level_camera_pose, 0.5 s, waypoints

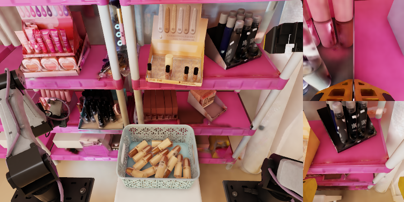R 348 240 433, 2 56 83, 100 1 -3, 94. L -468 725 618, 10 56 82, 99 0 -13, 2. Camera 740, -2 71 70, 100 3 0
R587560358502556583600501497094 L383681404510556582599500487002

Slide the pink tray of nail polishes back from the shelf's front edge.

L383681400504557582600500495000
